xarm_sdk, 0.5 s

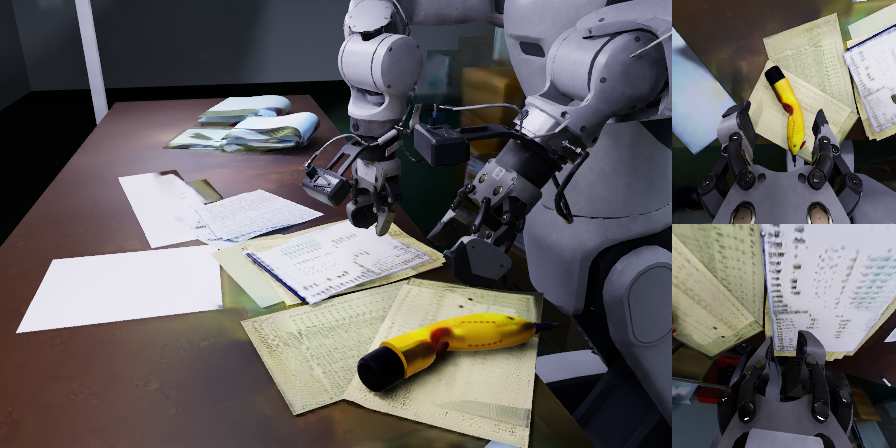R 370 61 84, 0 1 -100, 43 -90 0, 31. L 351 300 152, 58 -3 -81, -5 -100 0, 79. Camera 585 811 433, -19 -90 -40, -98 20 0
right.set_servo_cartesian([369.9, 60.5, 83.8, -179.8, -0.3, 25.8])
right.set_gripper_position(216)
left.set_servo_cartesian([350.9, 300.1, 152.0, -179.7, -35.8, -3.0])
left.set_gripper_position(558)

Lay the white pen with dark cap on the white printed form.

right.set_servo_cartesian([342.7, -81.1, 102.1, -178.5, -6.8, 34.8])
right.set_gripper_position(226)
left.set_servo_cartesian([351.0, 300.1, 151.8, -179.7, -35.9, -3.0])
left.set_gripper_position(562)
